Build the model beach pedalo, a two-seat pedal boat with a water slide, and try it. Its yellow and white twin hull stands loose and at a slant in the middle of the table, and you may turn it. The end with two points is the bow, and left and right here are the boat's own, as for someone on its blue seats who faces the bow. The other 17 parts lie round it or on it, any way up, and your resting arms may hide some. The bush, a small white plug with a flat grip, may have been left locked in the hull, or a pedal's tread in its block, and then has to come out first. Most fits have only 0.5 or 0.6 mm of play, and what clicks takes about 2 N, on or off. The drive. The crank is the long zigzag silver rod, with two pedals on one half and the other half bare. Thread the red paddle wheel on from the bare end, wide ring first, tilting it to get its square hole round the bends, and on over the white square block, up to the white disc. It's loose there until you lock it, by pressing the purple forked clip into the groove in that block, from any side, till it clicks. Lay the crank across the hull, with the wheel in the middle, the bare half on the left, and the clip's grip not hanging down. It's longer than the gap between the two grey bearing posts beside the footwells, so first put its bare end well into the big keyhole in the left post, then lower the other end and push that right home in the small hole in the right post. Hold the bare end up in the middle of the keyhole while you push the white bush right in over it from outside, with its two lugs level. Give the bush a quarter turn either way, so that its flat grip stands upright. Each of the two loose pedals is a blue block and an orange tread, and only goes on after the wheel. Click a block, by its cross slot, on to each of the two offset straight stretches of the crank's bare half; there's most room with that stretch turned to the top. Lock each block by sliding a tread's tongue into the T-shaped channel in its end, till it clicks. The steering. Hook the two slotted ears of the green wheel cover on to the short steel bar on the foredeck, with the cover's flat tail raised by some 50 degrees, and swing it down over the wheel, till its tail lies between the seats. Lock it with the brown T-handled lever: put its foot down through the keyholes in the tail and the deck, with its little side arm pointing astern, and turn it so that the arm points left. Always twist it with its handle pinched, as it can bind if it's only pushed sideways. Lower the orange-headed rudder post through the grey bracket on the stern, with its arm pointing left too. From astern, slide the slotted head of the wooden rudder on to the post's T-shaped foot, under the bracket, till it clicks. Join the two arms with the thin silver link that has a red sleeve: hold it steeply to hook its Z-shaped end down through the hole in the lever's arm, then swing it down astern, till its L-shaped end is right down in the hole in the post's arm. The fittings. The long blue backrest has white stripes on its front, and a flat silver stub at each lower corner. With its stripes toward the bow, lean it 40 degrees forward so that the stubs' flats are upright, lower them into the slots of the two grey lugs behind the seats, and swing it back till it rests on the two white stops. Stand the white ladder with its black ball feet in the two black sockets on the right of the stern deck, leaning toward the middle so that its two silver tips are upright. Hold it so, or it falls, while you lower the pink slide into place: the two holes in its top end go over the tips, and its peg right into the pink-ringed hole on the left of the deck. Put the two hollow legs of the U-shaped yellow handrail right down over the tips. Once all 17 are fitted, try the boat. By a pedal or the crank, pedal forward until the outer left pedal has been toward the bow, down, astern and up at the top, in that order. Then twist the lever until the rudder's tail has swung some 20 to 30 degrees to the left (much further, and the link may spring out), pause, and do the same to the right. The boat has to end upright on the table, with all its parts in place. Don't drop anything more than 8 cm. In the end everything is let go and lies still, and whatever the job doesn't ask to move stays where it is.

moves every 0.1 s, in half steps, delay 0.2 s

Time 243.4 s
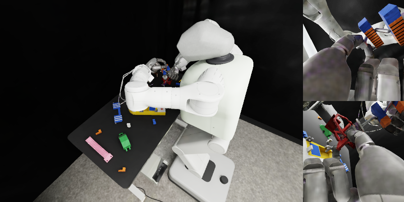C548 R538677468473487405525403506030e604593500 L528640458595526516483505598011e487610351

R496486500505500479490
R496486500505500479490
R497488499506500476490
R497488499506500476490
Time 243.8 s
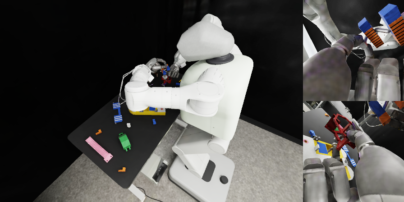C548 R538674468471496404509400502030e602585498 L528640458595526516483505598011e487610351

R498492501504500488490
hold
hold
hold
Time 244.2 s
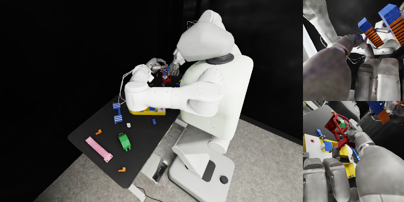C548 R537672468471501404499400499030e600579495 L528640458595526516483505598011e487610351

R500496500503500490490
R497490499506500481490
R495486498507500478490
R496488500507500478490
R496488500507500478490
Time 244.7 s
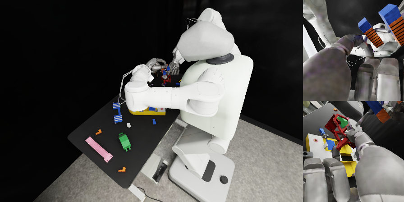C548 R537671467471507405488401496030e597575492 L528640458595526516483505598011e487610351

R493488498505500479490e455464461
R490486497504500481490e447466456
R490484497506498483490
R490488497501498497490
